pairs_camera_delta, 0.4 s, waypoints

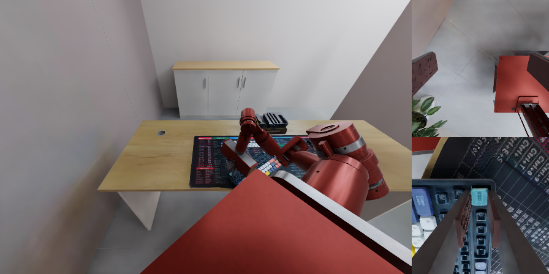R 130 180 699, -5 70 71, -58 -60 55, 15. L -567 439 342, 2 77 64, 76 -42 49, 94. Base. Head -40 40. Camera 631, 0 -77 -64

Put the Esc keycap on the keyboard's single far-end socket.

R: position x=+0 y=-1 z=+0 rotation rx=+0.0 ry=+0.1 rz=+0.1 grip=+15 | L: position x=+0 y=+0 z=+0 rotation rx=+0.1 ry=+0.1 rz=+0.1 | base forward=+0 left=+0 turn_left=+0.0 | head pan=+0.1 tilt=-0.1
